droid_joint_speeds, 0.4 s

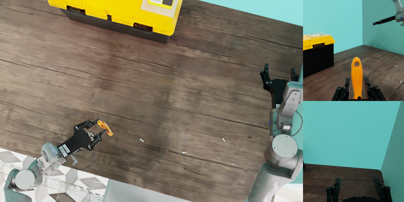R joints 12 9 2 -115 3 51 9, 576 -238 255, 95 12 -27, 12 -99 0, 70. L joints 61 31 -22 -120 -37 -26 -41, 282 240 173, 76 -64 2, -64 -76 -2, 30. Camera 167 43 1325, 20 5 -98, 26 -97 0

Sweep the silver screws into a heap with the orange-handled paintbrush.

[0.00, 0.00, 0.00, 0.00, 0.00, 0.00, 0.00, 0.00, -0.29, 0.06, 0.32, 0.02, 0.13, 0.05, 0.02, 1.00]
